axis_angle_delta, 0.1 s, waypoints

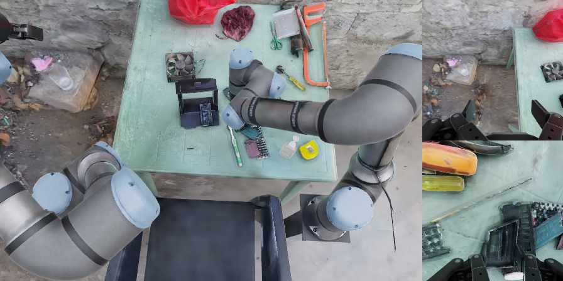R 380 -121 20, -16 -6 -98, -92 -36 17, 45. L 375 490 444, 51 1 -86, 2 -100 -1, 87. Camera -161 -26 1108, 37 1 -93, 5 -100 1

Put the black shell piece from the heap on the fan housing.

right position: 0.0 0.0 1.5; rotation: 0.14 -0.53 0.84 0.3; gripper: 3.3
